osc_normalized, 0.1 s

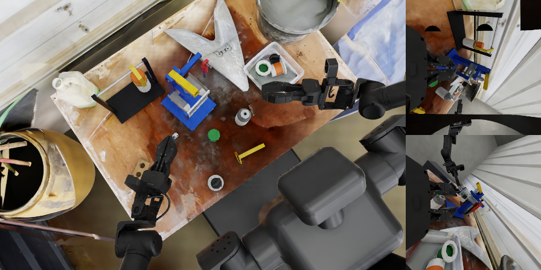R 335 -154 167, 59 80 -11, 58 -51 -63, 36. L 381 201 164, 61 -74 -28, -64 -67 38, 5. Camera 226 175 1210, 10 -7 -99, -57 -82 0

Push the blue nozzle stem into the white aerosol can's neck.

[-0.023, 0.047, 0.026, 0.095, 0.040, -0.003, 0.34, -0.025, -0.091, 0.032, -0.101, -0.005, 0.001, 1.00]
